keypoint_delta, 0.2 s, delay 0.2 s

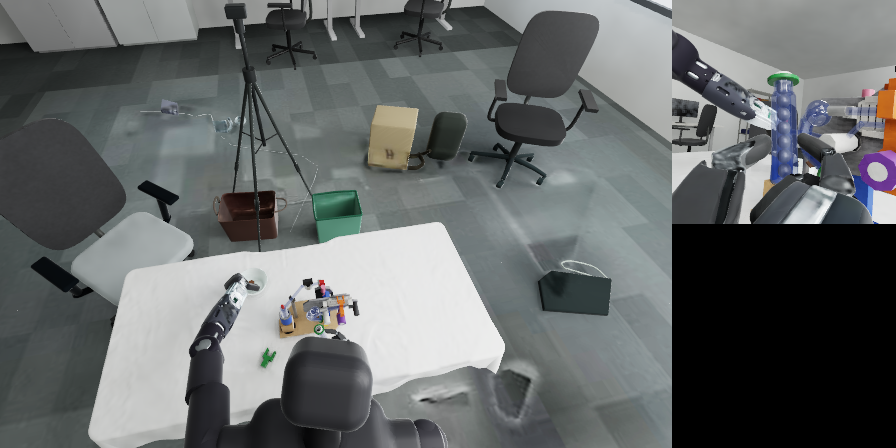R -45 1028 380, -78 -40 48, 55 -9 83, 24, tips 17 18 127, 21 72 146, 6 38 86, -11 34 83, -29 33 81. L -333 1134 619, 17 94 29, -86 0 51, 19, tips -34 13 128, -32 66 144, -11 34 84, 6 36 82, 22 39 80. Camera 1186, 0 78 63, 100 0 0

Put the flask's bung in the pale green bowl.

R504502496506524525480526485t500500500i500500500 L500500500482500510516500490t500495500i499504501
